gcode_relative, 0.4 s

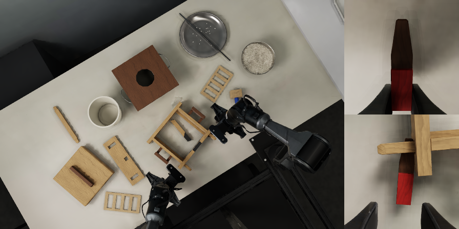R 213 -165 73, -6 18 -98, 98 22 -2, 38. L 127 151 35, -1 -4 -100, -97 -26 2, 15. Camera 247 52 1331, 8 -5 -100, -52 -86 0

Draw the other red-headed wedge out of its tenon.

T1 G91 G1 X0.7 Y5.1 Z-27.0 A-0.1 B-0.2 C0.3 S38.4
T2 G91 G1 X4.5 Y18.6 Z-14.7 A-0.6 B0.2 C-5.0 S0.4
